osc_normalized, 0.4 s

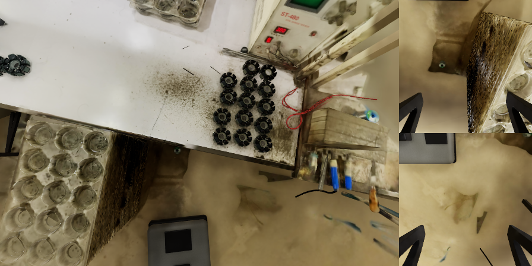R 341 -179 183, -2 0 -100, 100 0 -2, 89. L 361 188 182, 4 2 -100, -2 100 2, 89. Base. Camera 759 -101 742, 14 -9 -99, -7 -99 8

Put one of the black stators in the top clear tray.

[-0.034, -0.006, -0.012, 0.010, 0.048, -0.011, -0.98, -0.005, -0.002, 0.015, -0.013, 0.016, 0.003, -0.98, 0.000, 0.000, 0.000]
